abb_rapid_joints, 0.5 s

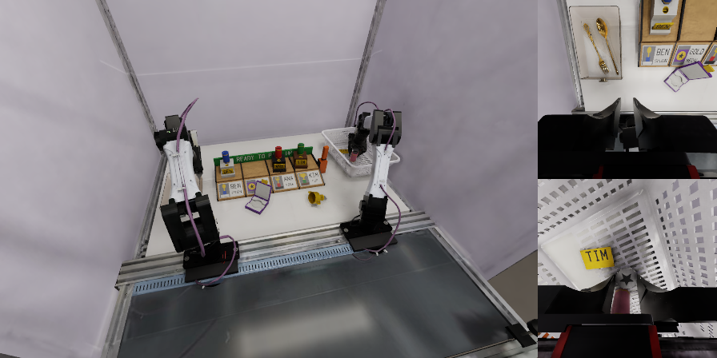R joints -22 128 96 -30 0 -1, 470 -495 20, 44 -17 -88, -36 -93 0, 43. L joints 10 55 66 -66 7 8, 208 326 228, 58 -1 -81, 0 -100 1, 25. Camera -432 176 756, 72 -14 -68, -19 -98 0
T_ROB_R: MoveAbsJ [-22.1,128.1,96.0,-29.8,-0.3,-0.7], vmax, fine, tool0;
T_ROB_R: g_MoveTo 43.1;
T_ROB_L: MoveAbsJ [9.7,55.3,66.3,-66.1,6.8,7.6], vmax, fine, tool0;
T_ROB_L: g_MoveTo 24.8;

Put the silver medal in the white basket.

T_ROB_R: MoveAbsJ [-22.2,127.3,96.6,-30.1,0.0,-0.4], vmax, fine, tool0;
T_ROB_R: g_MoveTo 60.5;
T_ROB_L: g_MoveTo 23.7;
